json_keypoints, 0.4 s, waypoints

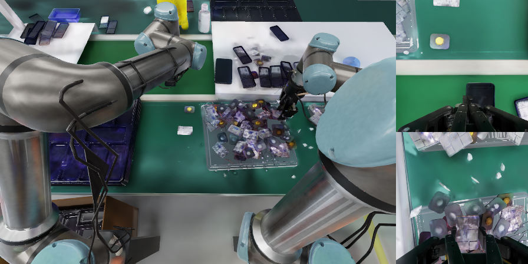R 514 -353 68, -16 7 -98, -98 8 16, 42. L 709 98 64, 0 0 -100, 1 100 0, 1. Camera 75 2 741, 46 -1 -89, 0 -100 1
{"right": {"points": [532.8, -361.1, 186.3, 544.1, -355.6, 63.0, 483.2, -350.6, 73.2]}, "left": {"points": [708.9, 98.6, 184.2, 709.5, 108.9, 64.1, 709.4, 87.7, 64.2]}}

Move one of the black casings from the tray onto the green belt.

{"right": {"points": [532.7, -361.1, 186.2, 524.2, -353.9, 66.2, 502.9, -352.2, 69.8]}, "left": {"points": [716.9, 73.5, 132.3, 717.2, 83.4, 12.2, 717.1, 63.4, 12.3]}}
